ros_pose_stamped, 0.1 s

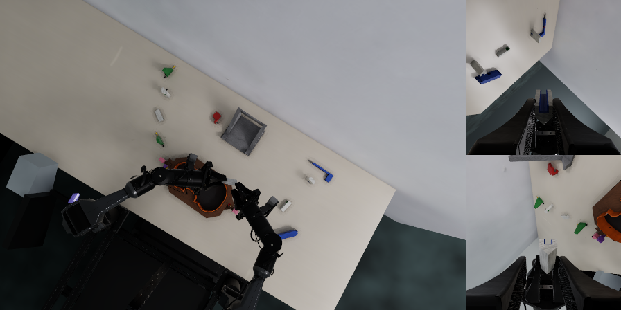R 375 -109 272, 41 83 -39, -70 1 -71, 34. L 375 -44 265, 41 -81 -42, 71 0 70, 20. Camera 399 -84 1314, 7 5 -100, 50 -86 -1
right_pose: {position: {x: 0.3751, y: -0.1093, z: 0.2722}, orientation: {x: -0.700, y: 0.452, z: 0.063, w: 0.549}}
right_gripper: {position: 0.0336}
left_pose: {position: {x: 0.3745, y: -0.0435, z: 0.2646}, orientation: {x: 0.704, y: 0.461, z: -0.060, w: 0.537}}
left_gripper: {position: 0.0198}

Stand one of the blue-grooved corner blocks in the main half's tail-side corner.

right_pose: {position: {x: 0.3501, y: -0.1233, z: 0.2767}, orientation: {x: -0.743, y: 0.407, z: 0.030, w: 0.531}}
right_gripper: {position: 0.0341}
left_pose: {position: {x: 0.3514, y: -0.0435, z: 0.2568}, orientation: {x: 0.756, y: 0.404, z: -0.048, w: 0.513}}
left_gripper: {position: 0.0000}
